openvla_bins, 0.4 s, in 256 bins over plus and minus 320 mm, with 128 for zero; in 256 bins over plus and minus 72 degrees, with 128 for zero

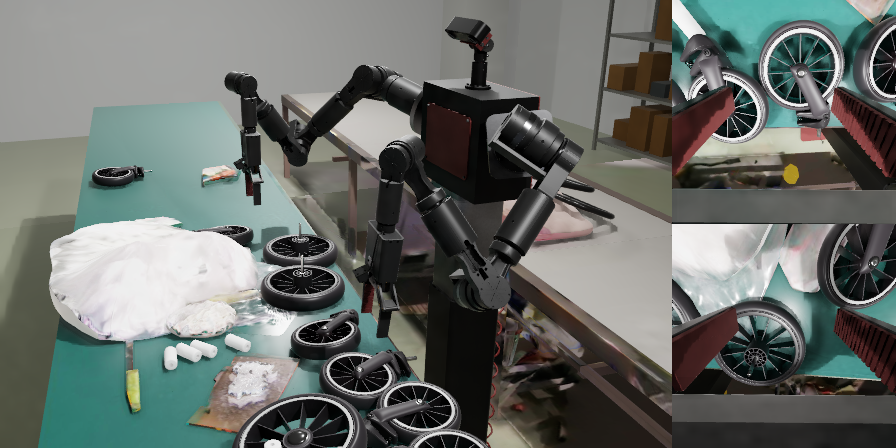R -256 -72 2265, 1 94 34, -34 -32 89, 86. L 78 209 1504, -9 91 40, -29 -40 87, 86. Camera 897, 0 -94 -34

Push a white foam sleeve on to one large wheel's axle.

128 128 128 128 128 128 255 86 133 152 138 138 152 255
